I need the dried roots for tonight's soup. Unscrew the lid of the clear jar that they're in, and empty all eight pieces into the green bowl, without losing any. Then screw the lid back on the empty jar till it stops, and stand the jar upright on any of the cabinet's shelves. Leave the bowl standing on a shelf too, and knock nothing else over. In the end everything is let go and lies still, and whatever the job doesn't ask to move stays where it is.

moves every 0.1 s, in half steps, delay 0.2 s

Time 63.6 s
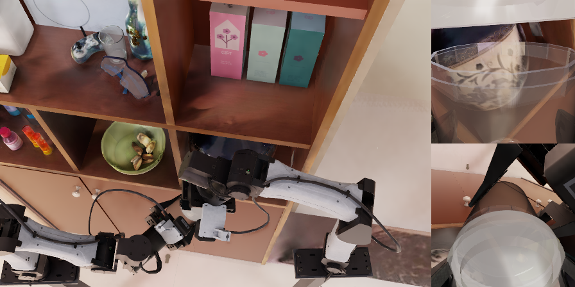C563 R491748334461592505408462493076 L486763338567516573564537433075

L506488499497502493490
L506488499497502493490
L506488499497502493490
L506488499497500493490
R502496500 L506488501
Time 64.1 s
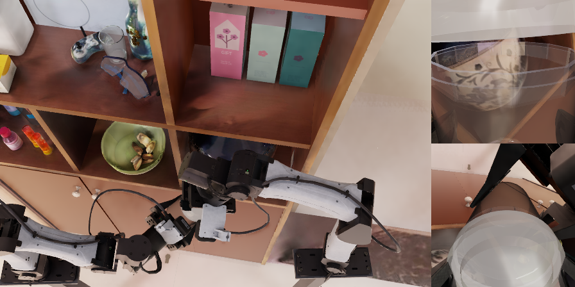C563 R491748334462592505408462493076 L486763338567516572564536432075

R502496500 L504492501
R500496500 L502496500
R500496500
R502496500
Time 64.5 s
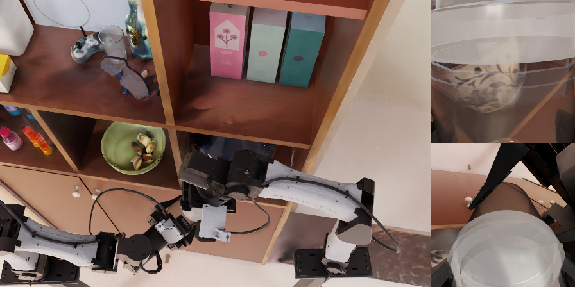C563 R491748334462592505408462493076 L487762338568515572565534432075

R502496500
R500496500
R502496500
R502496500
R502496500
R502496500
R500496502502500502490
R498498502506502503490
R498500502
R498502500
R498502498
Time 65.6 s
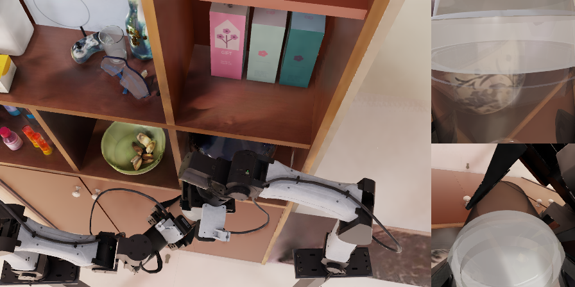C563 R491748335461592506408461493076 L487762338568515572565534432075

R497502495
R496506497
R496508497
R494510497
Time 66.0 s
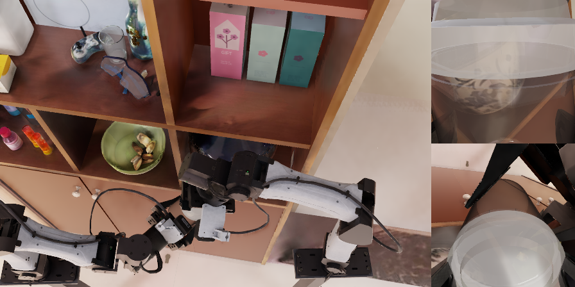C563 R490749335461592507408461493076 L487762338567515572565534432075

R494512497
R492514497
R492514497
R494510497
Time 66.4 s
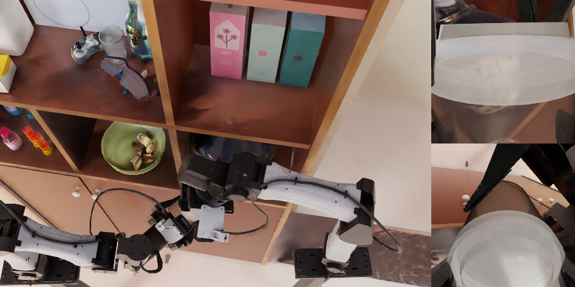C563 R489751335460592507408461493076 L487762338567515572565533432075

R496506497
R496506497
R496506497
R496506497
